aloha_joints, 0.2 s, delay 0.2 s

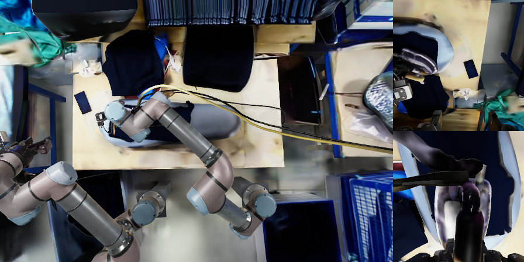R joints 134 -46 42 -99 -84 -23, 495 402 264, 10 24 -96, -93 36 0, 31. L joints 121 -99 71 -86 -103 29, 374 607 577, 47 0 -88, 2 100 1, 62. Camera 297 28 1543, 7 -1 -100, -6 -100 0
[2.104, -1.726, 1.234, -1.498, -1.799, 0.512, 0.70, 2.345, -0.795, 0.728, -1.735, -1.465, -0.405, 0.36]

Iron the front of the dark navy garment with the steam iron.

[2.104, -1.726, 1.234, -1.498, -1.799, 0.512, 0.70, 2.280, -1.064, 1.013, -1.747, -1.450, -0.470, 0.00]
